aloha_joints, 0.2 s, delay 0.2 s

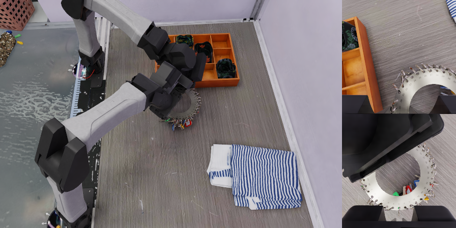R joints 47 111 93 -47 1 3, 291 5 98, 30 29 -91, 70 -72 0, 10. L joints -30 102 76 -33 -11 -7, 368 124 86, 54 -9 -84, -31 -95 -10, 28. Camera 291 -361 832, 3 45 -89, 100 -7 0
[-0.527, 1.779, 1.329, -0.574, -0.200, -0.125, 0.38, 0.825, 1.929, 1.615, -0.829, 0.024, 0.047, 0.13]

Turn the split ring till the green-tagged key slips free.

[-0.527, 1.779, 1.329, -0.574, -0.200, -0.125, 0.00, 0.823, 1.953, 1.594, -0.779, 0.020, 0.032, 0.16]
